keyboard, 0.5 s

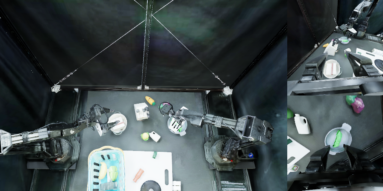R 245 1115 376, 3 99 14, 59 -13 80, 47. L -109 977 363, 86 30 41, 44 -6 -90, 58. Camera 1210, 4 89 45, 100 -4 0

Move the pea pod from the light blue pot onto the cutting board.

R> d11 f12 w2 k4 e11 l1 x1
